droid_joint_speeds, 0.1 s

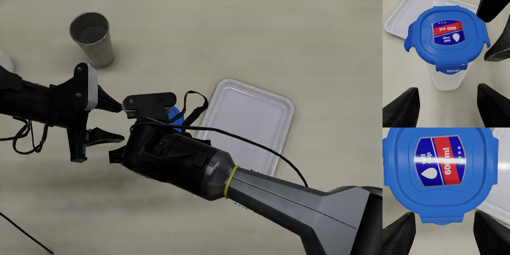R joints 63 110 -90 -16 68 63, 227 48 165, 26 1 -97, 12 -99 2, 53. L joints 0 89 -52 -53 64 111, 275 139 182, 7 -70 -71, -99 -11 2, 54. Camera 46 -7 782, 35 1 -94, 3 -100 0

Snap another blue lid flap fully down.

[0.10, -0.10, 0.12, -0.12, -0.10, 0.15, 0.46, 0.00, 0.00, 0.00, 0.00, 0.00, 0.00, 0.46]
